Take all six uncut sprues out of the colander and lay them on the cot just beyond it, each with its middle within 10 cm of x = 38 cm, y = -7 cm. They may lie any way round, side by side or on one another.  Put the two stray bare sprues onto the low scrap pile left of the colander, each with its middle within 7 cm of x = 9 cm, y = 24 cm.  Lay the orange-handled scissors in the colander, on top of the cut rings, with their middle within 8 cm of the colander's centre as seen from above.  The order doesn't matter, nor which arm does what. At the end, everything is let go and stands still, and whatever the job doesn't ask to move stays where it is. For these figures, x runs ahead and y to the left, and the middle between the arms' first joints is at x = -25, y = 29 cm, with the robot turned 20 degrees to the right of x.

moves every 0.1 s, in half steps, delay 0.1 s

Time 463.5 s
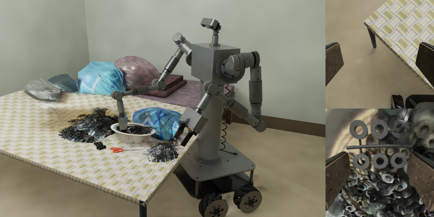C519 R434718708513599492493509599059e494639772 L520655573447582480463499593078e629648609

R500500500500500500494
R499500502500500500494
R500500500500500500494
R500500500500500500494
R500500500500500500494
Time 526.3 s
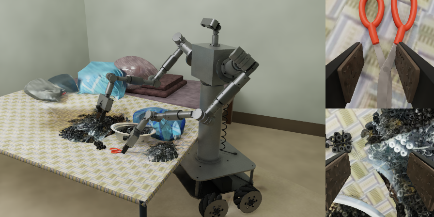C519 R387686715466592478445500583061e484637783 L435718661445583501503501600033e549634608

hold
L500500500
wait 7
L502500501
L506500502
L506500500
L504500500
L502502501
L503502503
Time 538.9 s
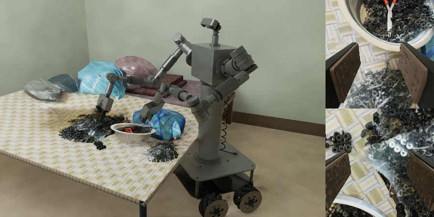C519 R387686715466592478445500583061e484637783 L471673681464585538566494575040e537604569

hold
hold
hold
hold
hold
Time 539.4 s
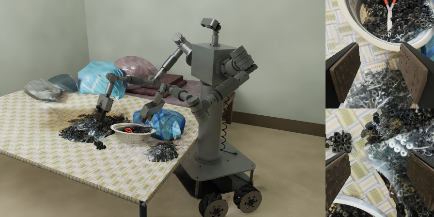C519 R387686715466592478445500583061e484637783 L471674681464585538566494575040e537604569

hold
hold
hold
hold
hold
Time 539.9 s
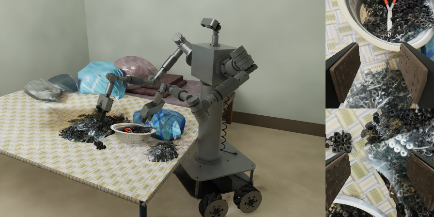C519 R387686715466592478445500583061e484637783 L471674681464585538566494575040e537604569

done
